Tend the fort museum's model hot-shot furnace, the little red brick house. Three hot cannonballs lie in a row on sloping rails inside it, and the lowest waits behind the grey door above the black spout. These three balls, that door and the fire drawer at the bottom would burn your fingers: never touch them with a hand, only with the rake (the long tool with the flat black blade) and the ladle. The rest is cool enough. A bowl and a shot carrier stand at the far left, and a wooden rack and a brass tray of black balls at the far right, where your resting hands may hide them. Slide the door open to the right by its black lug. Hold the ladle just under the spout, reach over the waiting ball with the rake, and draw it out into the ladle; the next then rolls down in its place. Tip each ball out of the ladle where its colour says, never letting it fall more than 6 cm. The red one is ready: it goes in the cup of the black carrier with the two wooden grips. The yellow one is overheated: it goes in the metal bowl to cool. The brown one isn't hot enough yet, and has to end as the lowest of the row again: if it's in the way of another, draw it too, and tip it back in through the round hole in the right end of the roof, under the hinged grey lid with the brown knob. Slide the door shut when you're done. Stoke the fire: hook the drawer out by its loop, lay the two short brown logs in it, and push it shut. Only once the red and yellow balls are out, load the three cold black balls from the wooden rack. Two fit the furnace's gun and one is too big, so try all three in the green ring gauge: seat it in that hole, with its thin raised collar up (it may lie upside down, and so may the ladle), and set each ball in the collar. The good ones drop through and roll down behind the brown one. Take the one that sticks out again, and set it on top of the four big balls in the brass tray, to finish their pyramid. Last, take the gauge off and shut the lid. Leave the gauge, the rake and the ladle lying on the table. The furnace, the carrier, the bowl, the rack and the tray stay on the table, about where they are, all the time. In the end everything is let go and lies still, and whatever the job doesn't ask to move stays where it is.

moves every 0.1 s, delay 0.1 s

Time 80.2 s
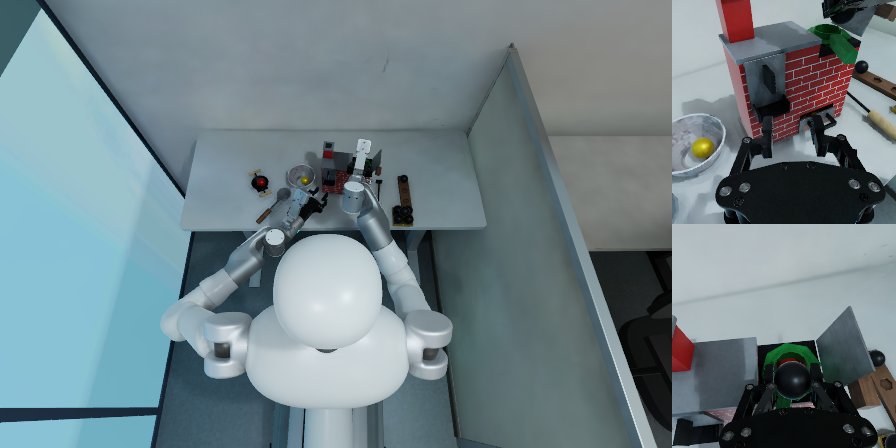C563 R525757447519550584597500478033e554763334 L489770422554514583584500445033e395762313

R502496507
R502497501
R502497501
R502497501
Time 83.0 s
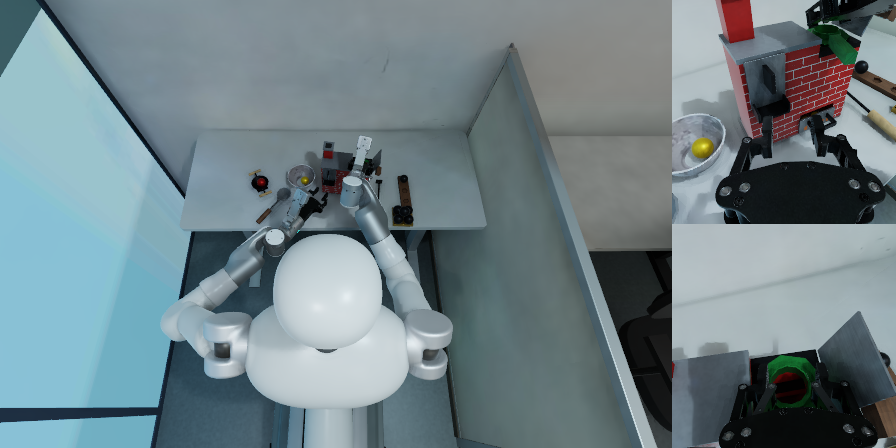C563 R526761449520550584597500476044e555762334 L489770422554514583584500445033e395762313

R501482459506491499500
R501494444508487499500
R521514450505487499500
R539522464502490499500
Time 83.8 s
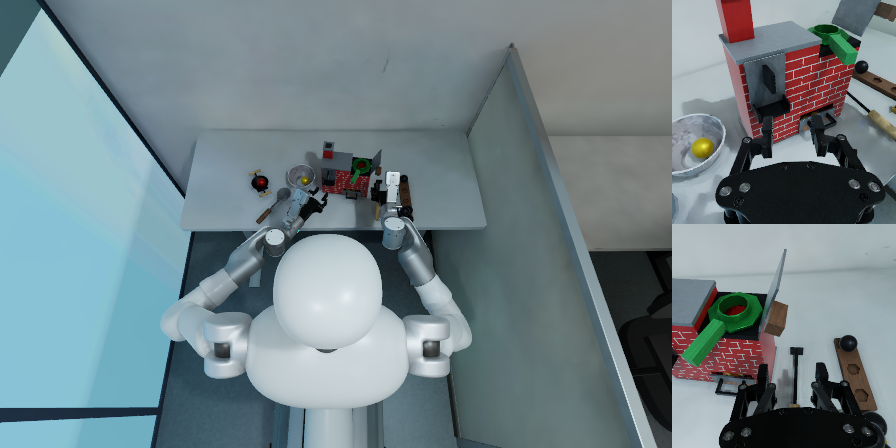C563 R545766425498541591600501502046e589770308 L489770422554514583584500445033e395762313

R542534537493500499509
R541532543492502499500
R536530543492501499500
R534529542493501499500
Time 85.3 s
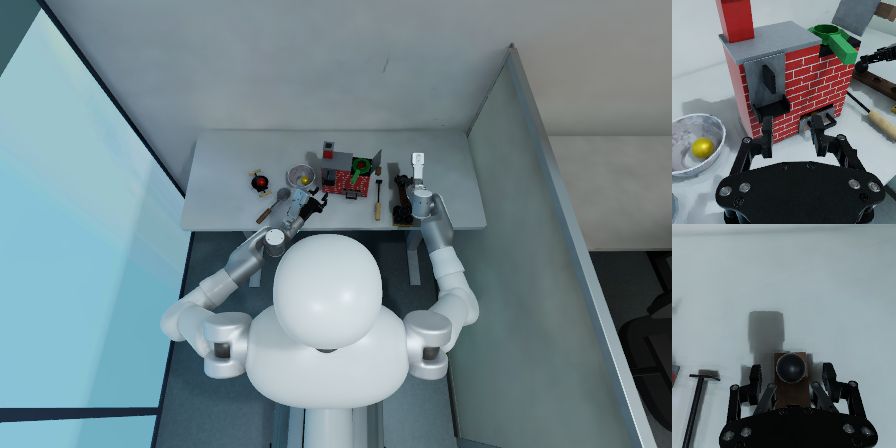C563 R571795455498557582600500502057e591759324 L489770422554514583584500445033e395762313

R500522515
R501510509501500500465
R501504502500500500465
R501500500500500500475
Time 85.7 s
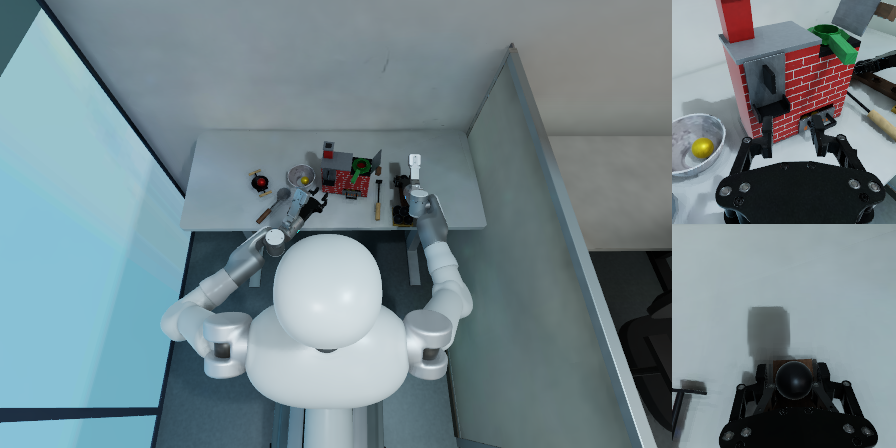C563 R571800459498557582600500502040e587758327 L489770422554514583584500445033e395762313

R501501500500500500489
R501501500500500500490
R501501500500500500490
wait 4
R499481497
R497462494
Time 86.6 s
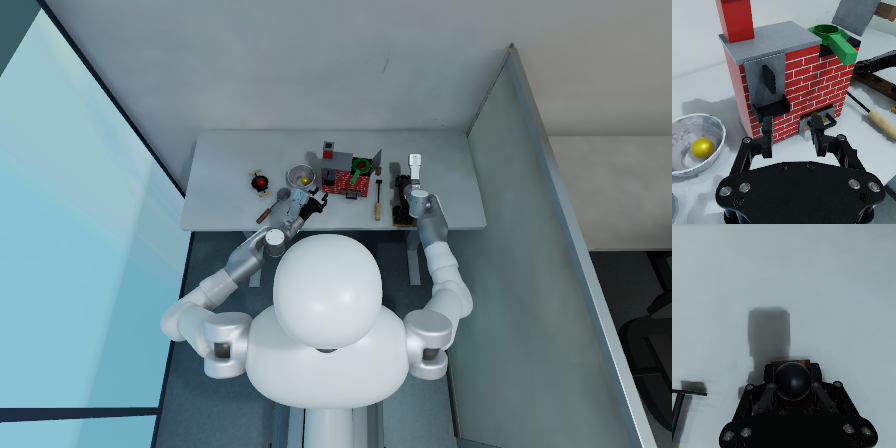C563 R571800459498558582600500503033e588758326 L489770422554514583584500445033e395762313

R486453479505500501490
R476459463508500501490
R469470451507499501490
R469469451507499501490
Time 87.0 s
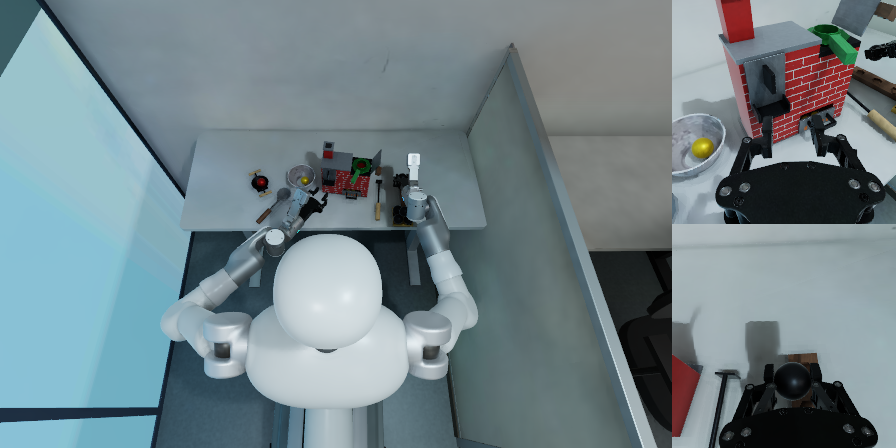C563 R563783446499552585600500502033e592763317 L489770422554514583584500445033e395762313

R470468451508499501490
R471469451508500501490
R464468461506501501490e483519482
R456466471505501501490
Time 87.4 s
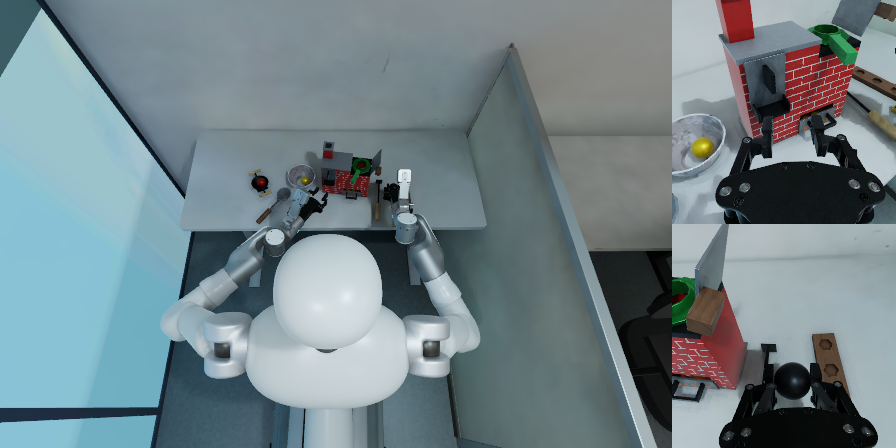C563 R553773429500544590600499501033e591769308 L489770422554514583584500445033e395762313

R448464490504502502490
R445466505502504501490
R448468520500506501490
R454472527499507501490
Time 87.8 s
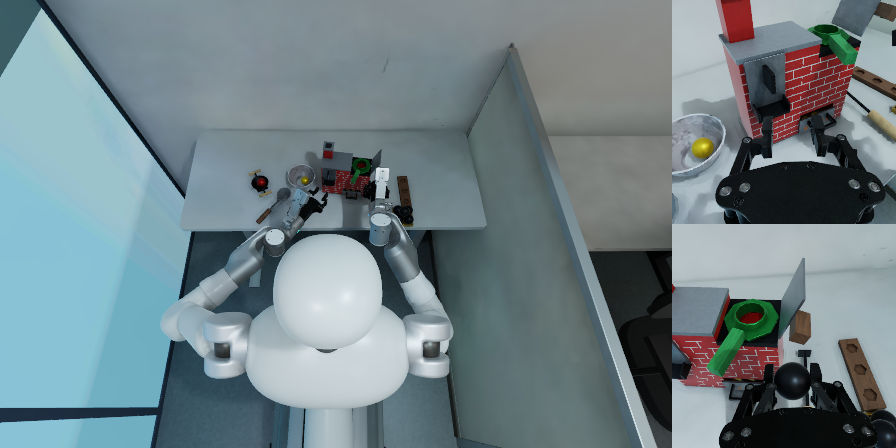C563 R534761427505542591600499495033e574773315 L489770422554514583584500445033e395762313

R475483538496509501490
R491493546494511502490
R502497541495510502490
R501496532496508501490
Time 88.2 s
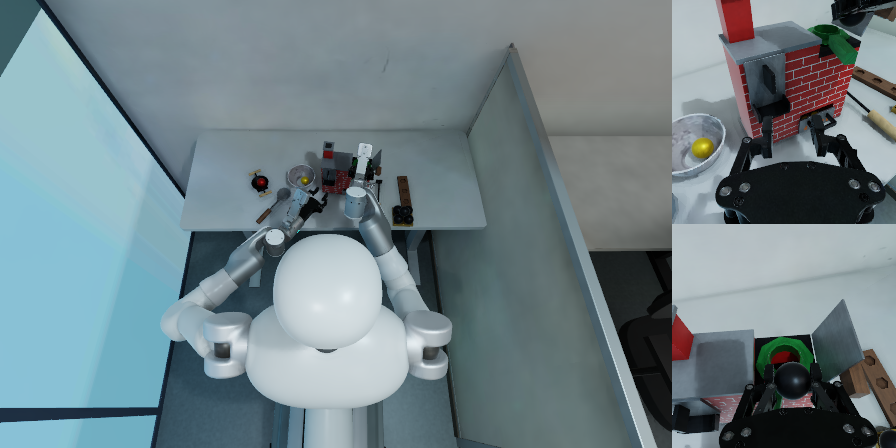C563 R525756442517548586598500481033e554766330 L489770422554514583584500445033e395762313

R502497518498505501490
R500496506
R501498501
R500498500
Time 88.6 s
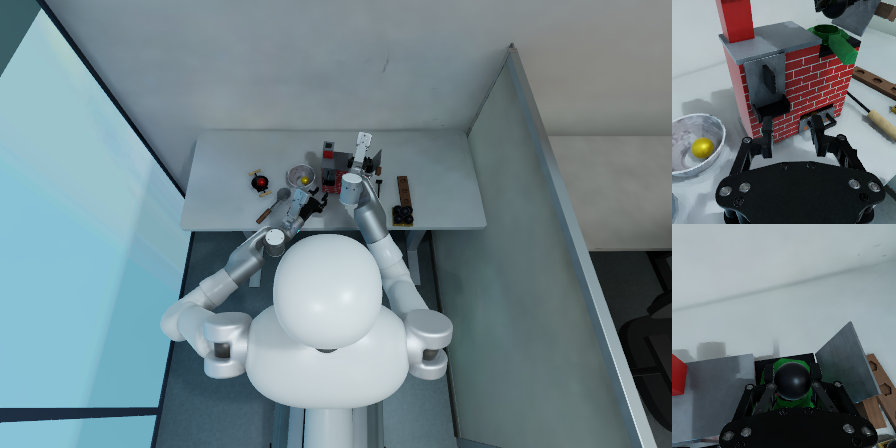C563 R526756449521550584597500476033e550761336 L489770422554514583584500445033e395762313

R500498500
R500498500
R500498500
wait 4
R499506503
R499513506
R500517504
R501517501
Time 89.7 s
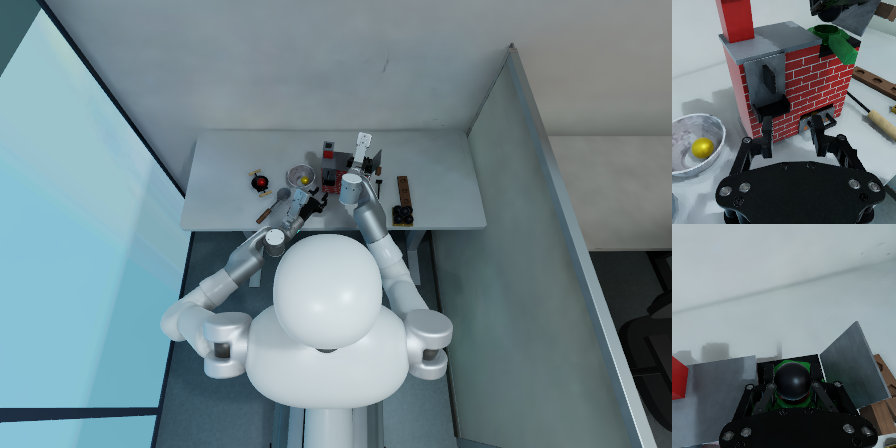C563 R525758450520550584597501476033e550761336 L489770422554514583584500445033e395762313

R501511500500500499514
R501505500500499499513e506499501
R501501500500500499509
hold
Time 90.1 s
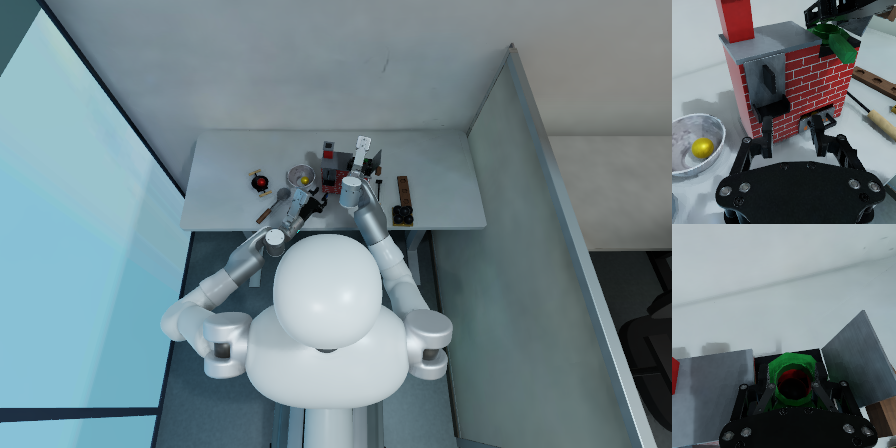C563 R526762450521550584597500476044e552762335 L489770422554514583584500445033e395762313

hold
hold
hold
hold
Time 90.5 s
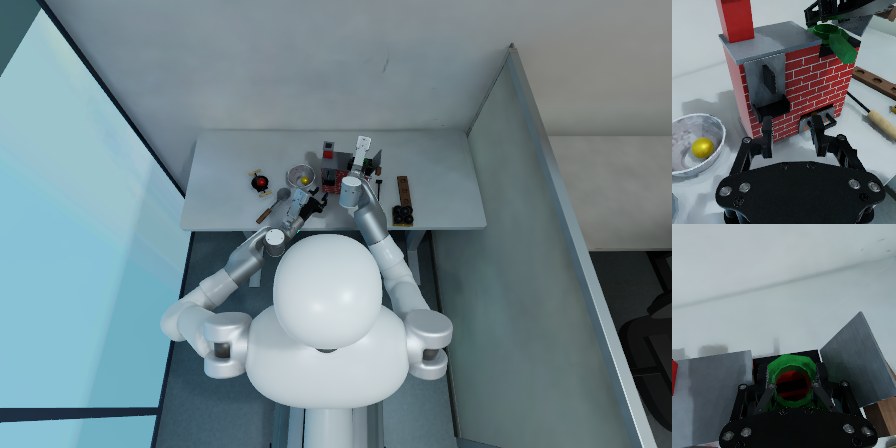C563 R526762450521550584597500476044e552762335 L489770422554514583584500445033e395762313

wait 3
R499489489501497500500
R499477479502495500500
R501482460507491499500
R501493445510488499500
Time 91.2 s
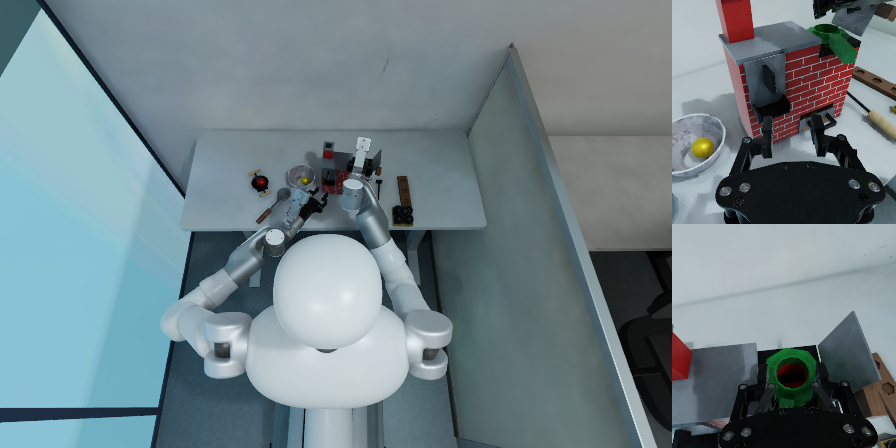C563 R525756444516547587598500481044e555765331 L489770422554514583584500445033e395762313

R514508451514496496486
R526509465519505495486
R532516477520509495490
R533517484520511496500e519513461
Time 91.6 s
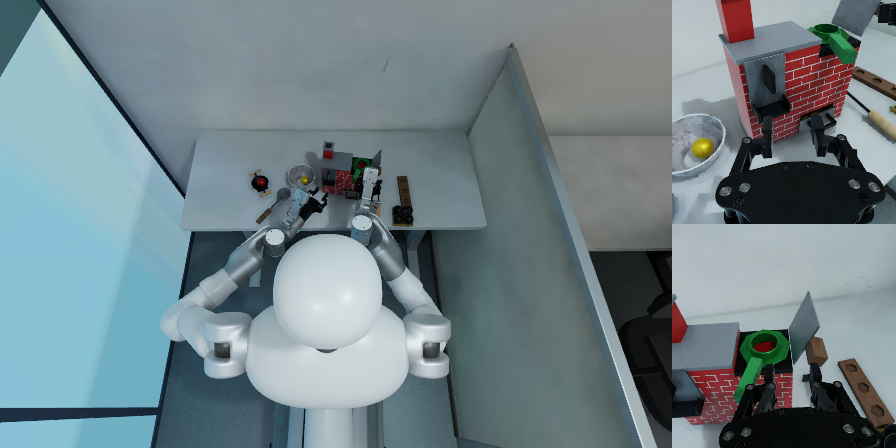C563 R534756427520519596598499479031e571775314 L489770422554514583584500445033e395762313

R528516488516510496500e506511468
R523517490511509497500
R513509495506505498500 L518495504499496501500
R504506498 L537490508497493501500
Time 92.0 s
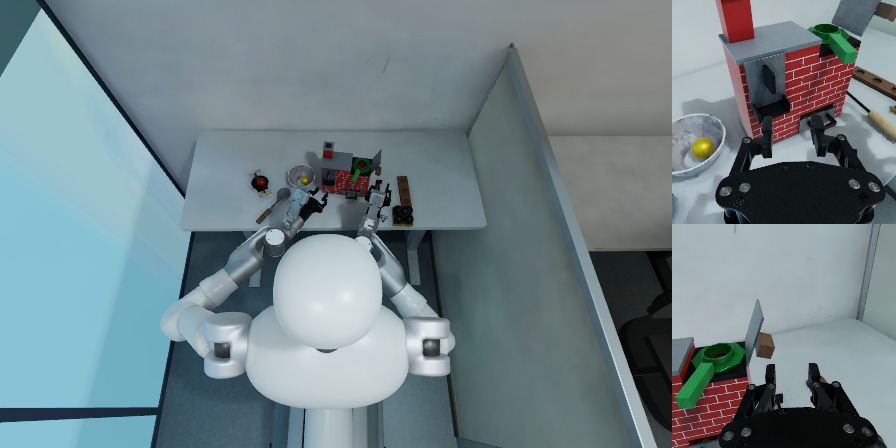C563 R543761423532500595595500468030e574778304 L490771424551516585586501448033e399763315

Re494504493 L555483507497493500500
Re492505492 L556482509497492500500
R502502500 L549484507498494500500
L538487505499496500500
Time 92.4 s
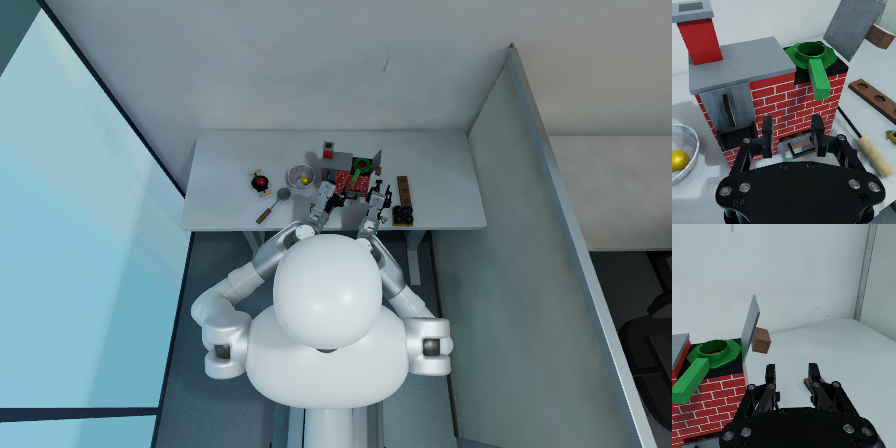C563 R543761423532500595595500468030e573779302 L510765426541520589591500458033e415768324

L519494503
L508497501
hold
hold
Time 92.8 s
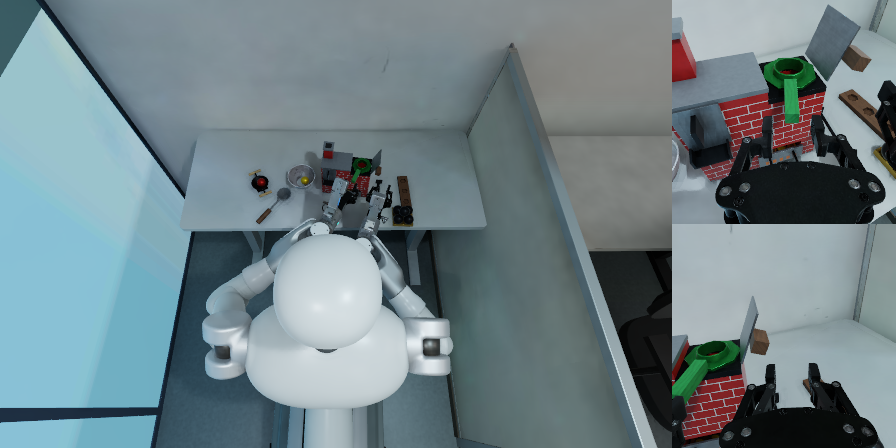C563 R544761423532500595595500468030e573779302 L514763427539521590592500460033e423768327

hold
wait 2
L505504511500501500493
L510508521500501500493
L511507523500501500494
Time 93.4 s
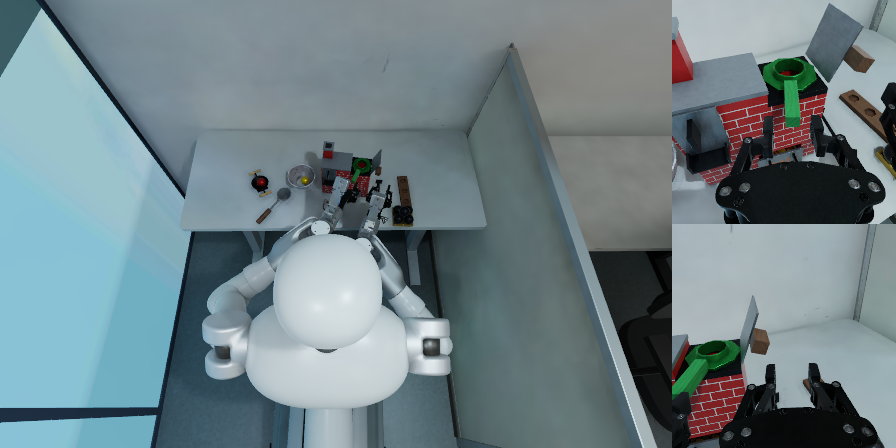C563 R544761423532500595595500468030e573779302 L516765430540521589591500459030e424768328

L511505521
L505502513500500500473
L502499504500500500473
L501499500500500500484
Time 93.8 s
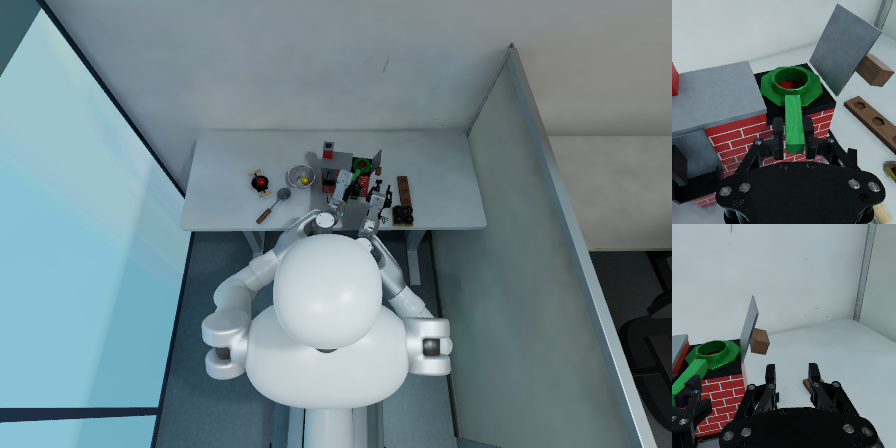C563 R544761423532500595595500468030e573779302 L519766437540521589591500459015e428766332

L501500499500500500487
L501500499500500500487
L501500500500500500487
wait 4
L500488498
L501477496
L494478475501505499490
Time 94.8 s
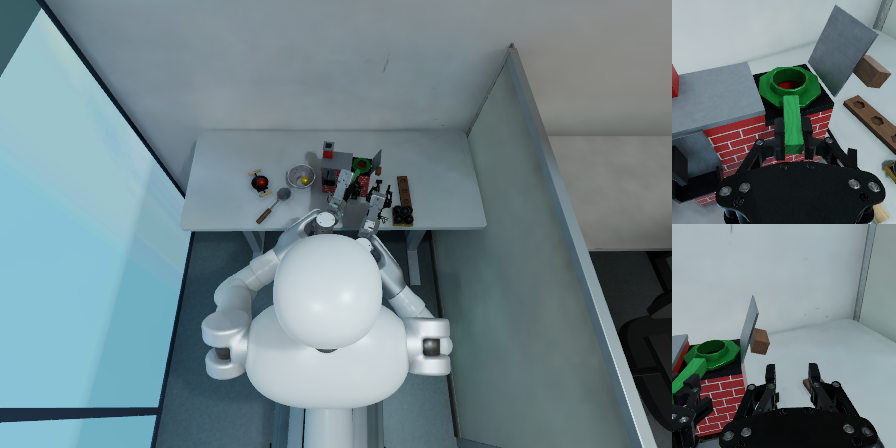C563 R544761423532500595595500468030e573779302 L519764436540522589591500459014e427766331

L487488455501510499490
Re494503495 L472507447500510500490
Re493503495 L465515447500510500490
L454531465499506500490
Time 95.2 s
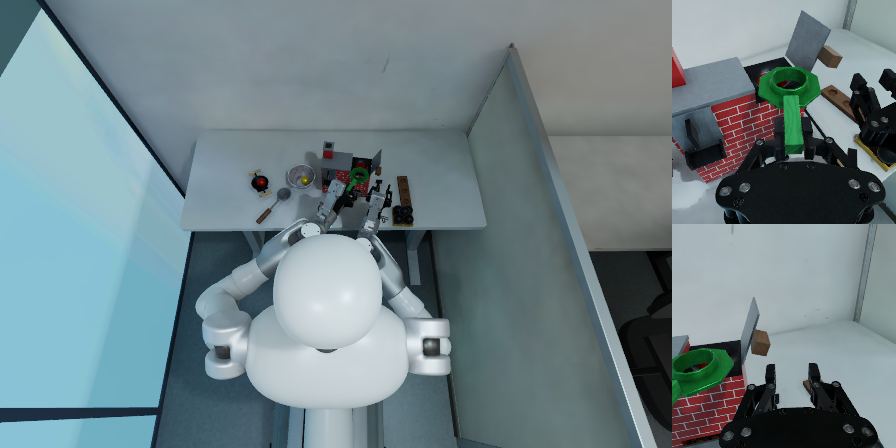C563 R544761423532500595595499468030e572780301 L513761419552520583585500447014e413766324

L447542482
R493497508500493500500 L444549493499498502490
R487495516500485500500 L447550495
R490492516501486500500 L449552504499495501490e484498472
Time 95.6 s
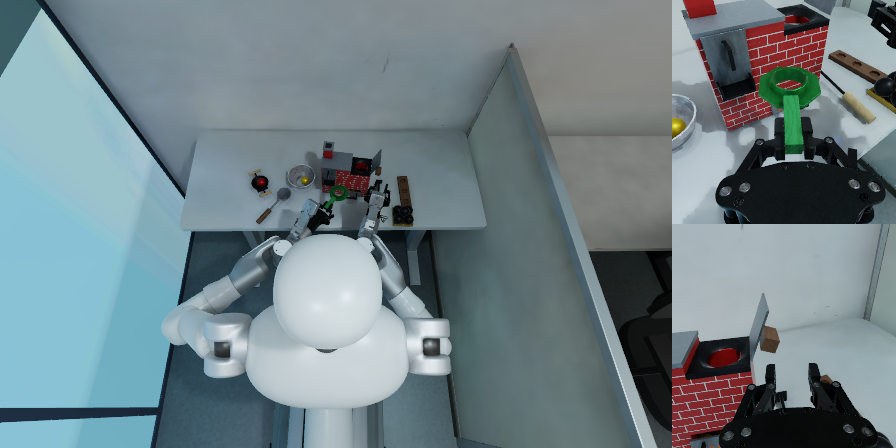C563 R541761425525501597597500475030e573779302 L493776412554520582583499445014e395764309

R493492514501489500500 L451554511499493501490e494503479
R497495520501494500500 L462548510499494500490
R504497528 L469540509499495501490
R494495519499500490500 L484532505
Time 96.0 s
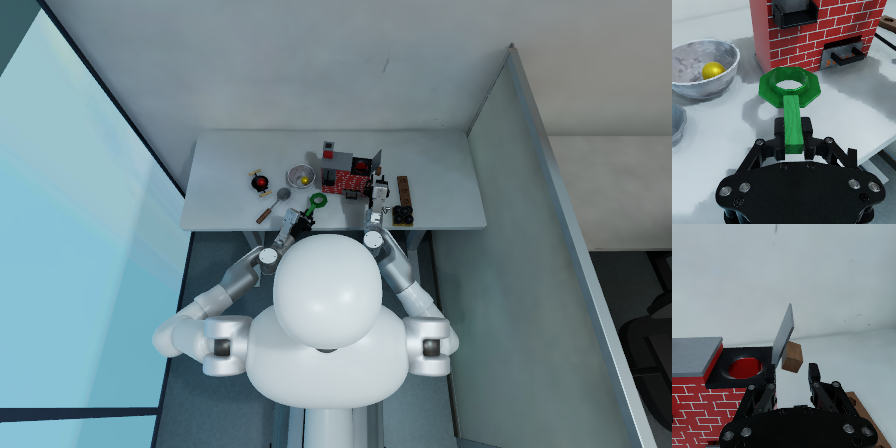C563 R539759433512501599599500488030e578776305 L476795416547521586588499452014e392764302

R484492508498500479500 L495527501
R476494503498499474500 L501515499500500500521
R474499503497499473500 L500505499500500500521
R474507502497499473500e493494516 L500500500500500499518
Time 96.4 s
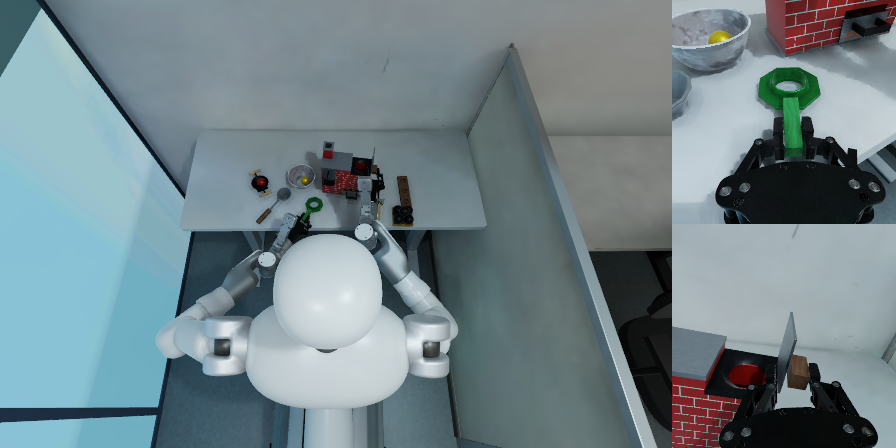C563 R532758437513500599593465488030e577773314 L473804417546521586588500453029e393766301

R475510502497499473500e493494514 L499500500500500500505
R479517501496499473500 L499501500
R482518501497499473500 L500500499
R489518501498499478500
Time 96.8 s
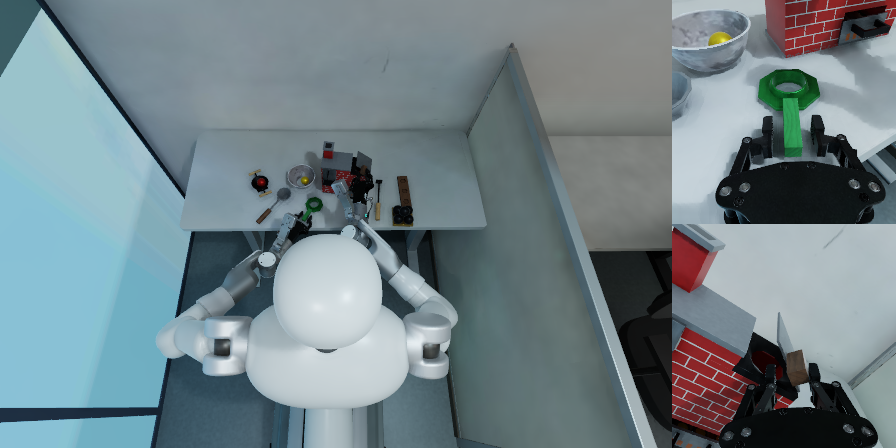C563 R525762438513500599575435490030e576770320 L473804417546521586588500453033e393766301

R493516501498499482500
R497509501498500490500
R498503500
R498502499
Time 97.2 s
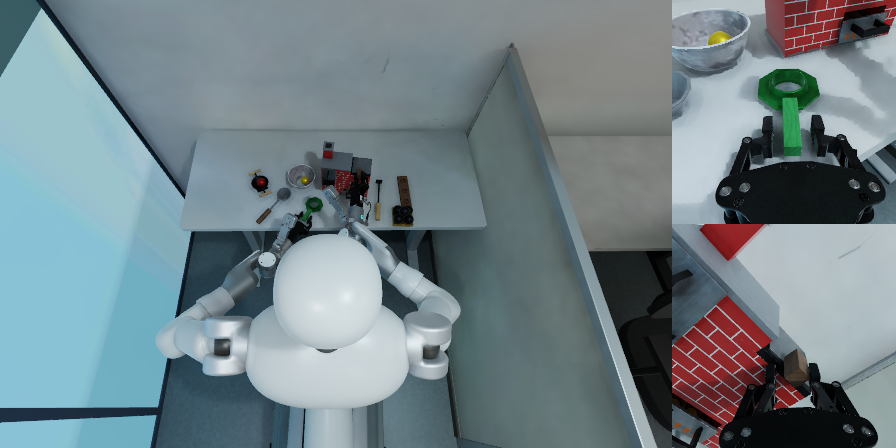C563 R524767438513500599561421492030e577768323 L473804417546521586588500453033e393766301

R497502499
R497502499
R497502499
R497502499
R498502499
R497498483500499505540 L496485493500500500538
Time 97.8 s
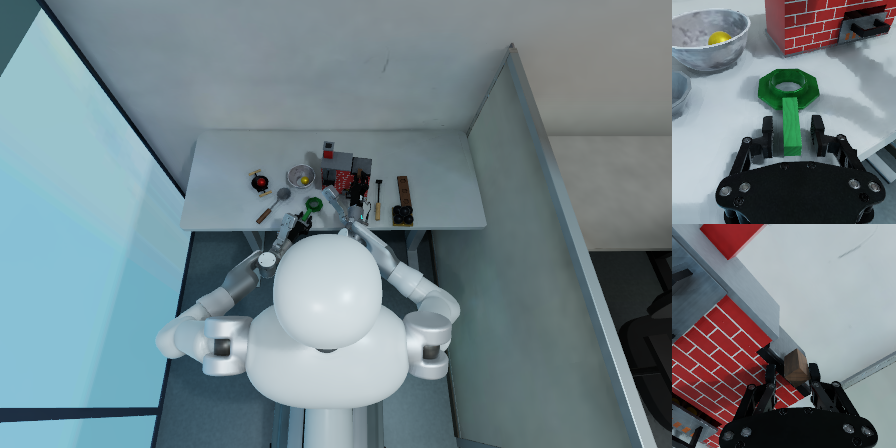C563 R524767438513500599560421492030e577768322 L473804417546521586588500453033e392765301

R496494468501499509540 L492469485500500500538
R499495466501501506529 L491466484501500499527
R501498470500501501510 L492473485500500500509
R501499483 L496487491
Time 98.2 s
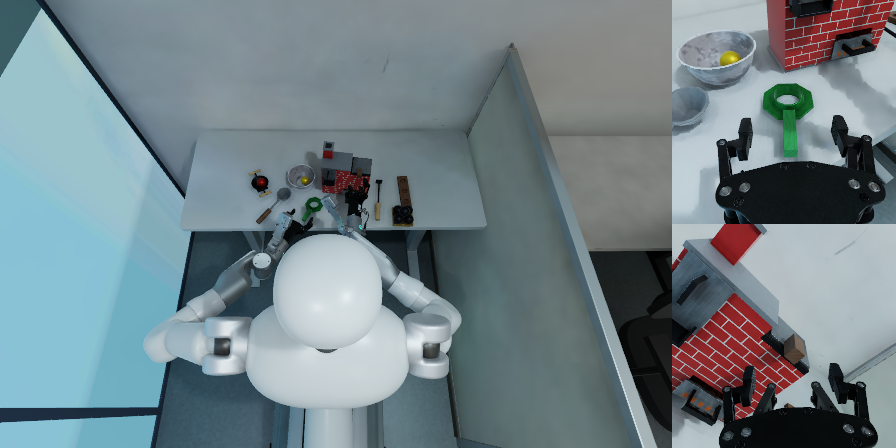C563 R521766427512501599566426493069e578772316 L470793412546521586588500453070e387761298

R502498495 L499495498
R502497501
R503497501
R503497501
R502498501
R502498500
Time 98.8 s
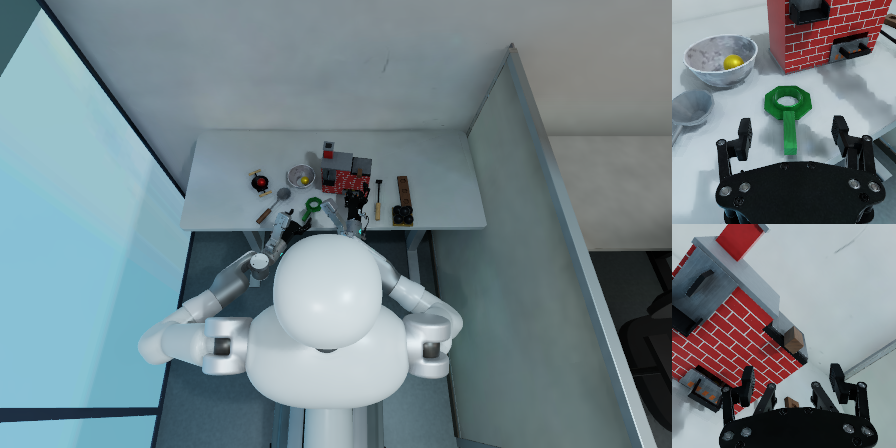C563 R521766424512501599566425493070e578772314 L470791410546521586588500453070e385759297

hold
hold
hold
hold
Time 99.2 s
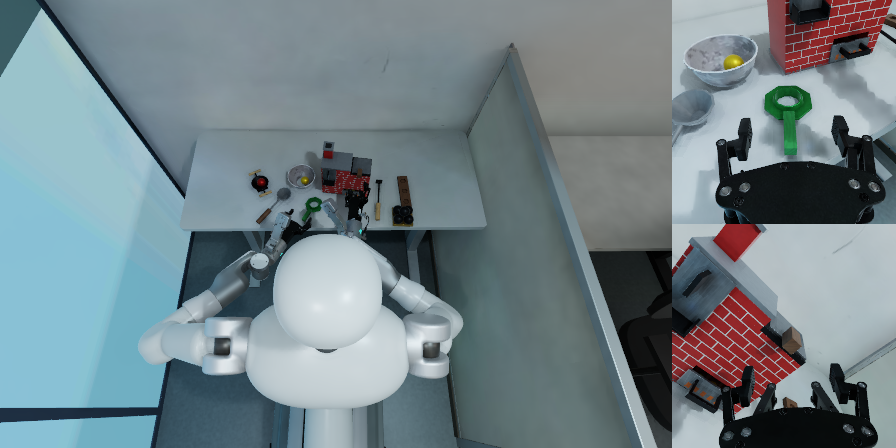C563 R522765424512501599566425493070e579772314 L470791410546521586588500453070e385759297

hold
hold
hold
hold
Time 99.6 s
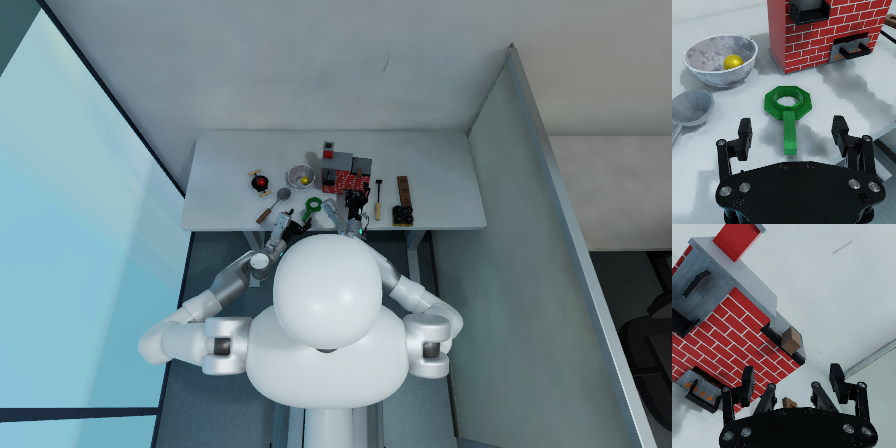C563 R522765424512501599566425492070e579772314 L470791410546521586588500453070e385759297

hold
hold
hold
hold
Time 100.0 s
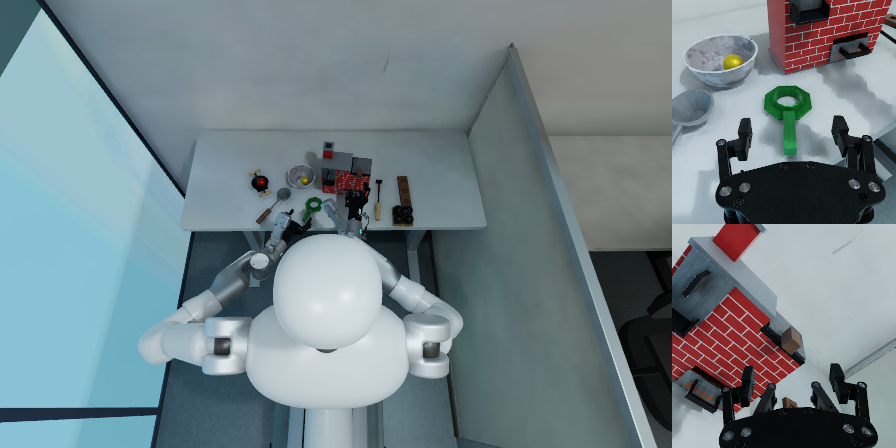C563 R522765424512501599566425492070e579772314 L470791410546521586588500453070e385759297

done
